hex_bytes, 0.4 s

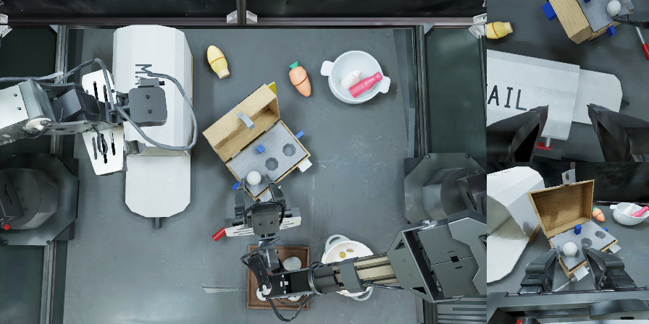R 30 768 44, -14 36 92, 99 0 16, 44. L -177 612 121, 29 96 4, 18 -1 -98, 41. Camera 851, 1 99 11, 100 -1 0

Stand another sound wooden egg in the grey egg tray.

8CA7F57657F87FF800444800800800800800800505
